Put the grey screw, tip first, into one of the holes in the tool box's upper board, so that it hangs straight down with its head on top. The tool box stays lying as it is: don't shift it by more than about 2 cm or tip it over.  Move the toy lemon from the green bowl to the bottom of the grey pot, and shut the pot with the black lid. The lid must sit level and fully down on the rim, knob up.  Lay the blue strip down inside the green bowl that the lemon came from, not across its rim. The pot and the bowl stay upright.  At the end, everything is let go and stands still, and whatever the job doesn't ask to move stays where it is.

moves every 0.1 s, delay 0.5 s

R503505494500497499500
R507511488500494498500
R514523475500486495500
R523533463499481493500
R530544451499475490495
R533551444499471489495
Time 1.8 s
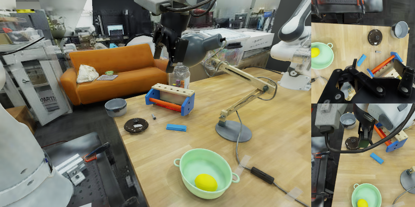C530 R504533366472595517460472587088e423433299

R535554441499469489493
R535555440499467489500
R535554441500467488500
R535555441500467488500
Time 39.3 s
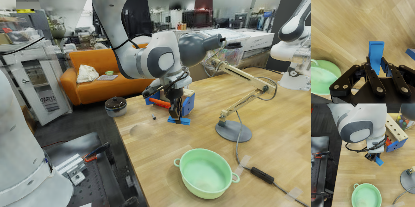C530 R522593374517598495535499594031e450445332

R520506431501506499490
R514511453501504499490
R509515470
R505514485
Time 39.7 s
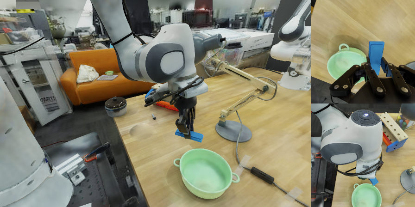C530 R528590345515599491548501588031e449440320

R503511494
R503507498
R503504499
R504503498
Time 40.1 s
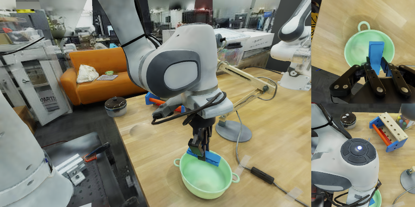C530 R533591325514599491555500583031e452440316

R504502497
R503502497
R502501499
hold
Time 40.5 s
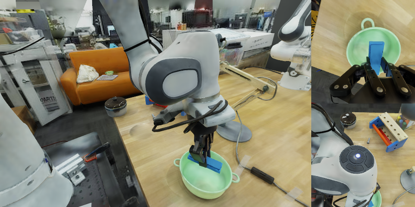C530 R534593323514599491555500583031e454441317

hold
hold
hold
hold
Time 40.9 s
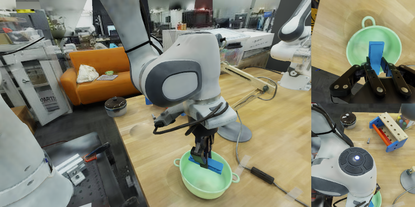C530 R534594322515598491554500584031e455441317

hold
hold
hold
R499507500
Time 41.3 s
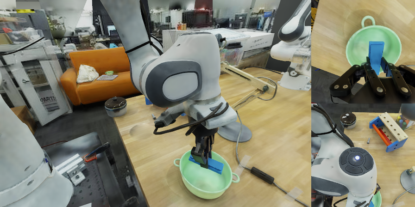C530 R534594322515598491554500584031e455442317

R499514500
R499524500
R500530500
R502525499
R503524498
R504521499
R503519499
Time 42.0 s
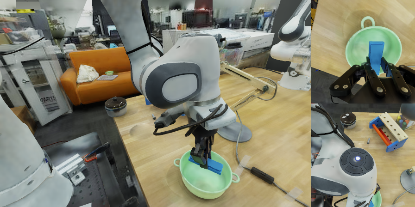C530 R534595323515599491555500584031e456442318

R503514499
R502512499
R502510500
R502509500
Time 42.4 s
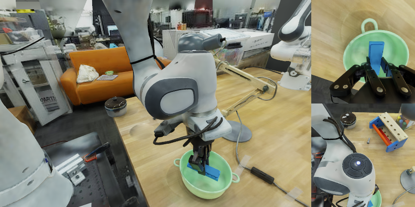C530 R534603323514599491555500584031e462446321

R502509500
R502509500
R502509500
R502507500
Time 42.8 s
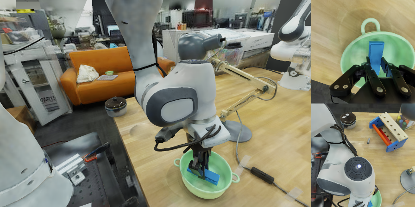C530 R534608323514599490555500584031e466450323

R502504500
R502502500
hold
hold
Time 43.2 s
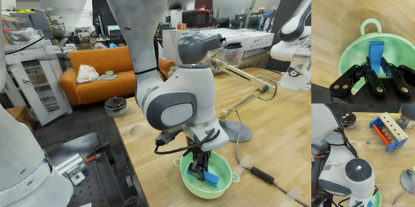C530 R534611323514599490555500584031e468451324

hold
hold
hold
hold
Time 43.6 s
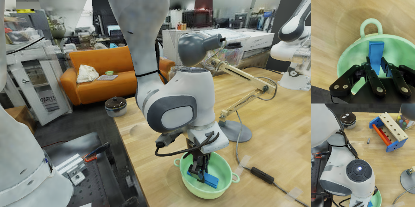C530 R534612323514599490555500584031e469453324

hold
R499500500500500500517
R499500500500500500517
R499500500500500500517
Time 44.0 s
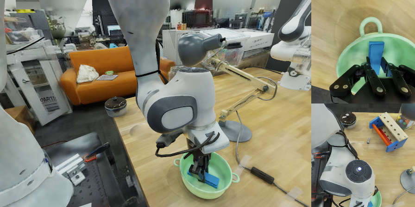C530 R534612323515598491554500584031e470453324

R499500500500500500510
hold
hold
hold
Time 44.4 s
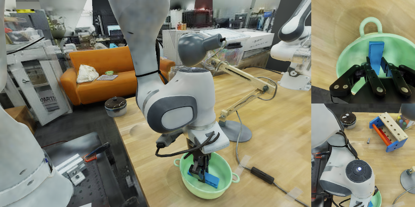C530 R534612323515598491554500584035e470453324

hold
hold
hold
hold
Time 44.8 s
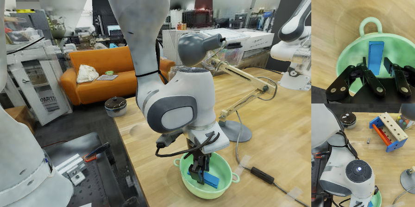C530 R534612323515598491554500584048e469452324

R499491500
R499482499
R498460500501502501500
R496440501502503502500
R481434523508509507500
R466436546515515512500
R453452567519519514500
R448468579520520515500
R447484581519519515500
R449494580517519515500
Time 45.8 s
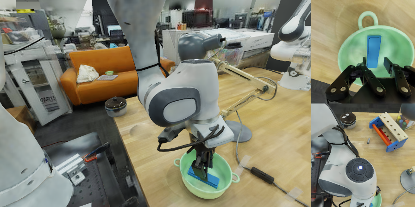C530 R536605323515598491556499583048e465449322

R452499579516519515500
R455501580516519515500
R458502584517519515495
R461504586517518515495
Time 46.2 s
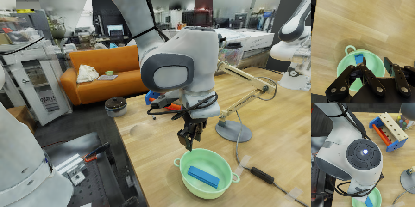C530 R526592343504600508571492570048e452440317

R463509587517517514500
R465512588517517514500
R470518580515514512500
R476523572513512511500
